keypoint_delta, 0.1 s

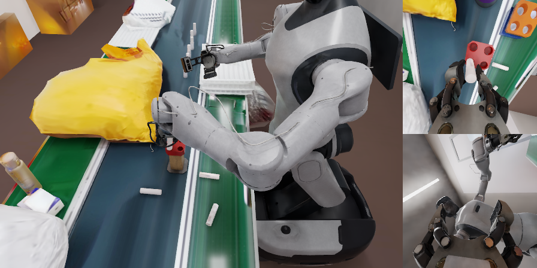R 22 573 946, -12 -40 -91, 25 87 -41, 105. L -119 719 652, -12 92 36, 99 7 15, 22. Camera 919, 0 73 69, 100 0 0

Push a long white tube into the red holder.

R500500500499496502501504498 L484498512499504482541510489
